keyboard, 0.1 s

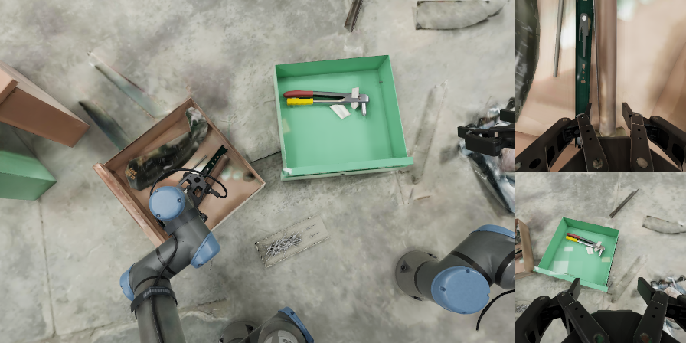R 441 594 181, -18 86 47, 93 -1 36, 87. L -210 983 16, -3 100 -3, 85 1 -53, 50. Camera 1027, 0 99 14, 100 0 0

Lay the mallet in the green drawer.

L> r1
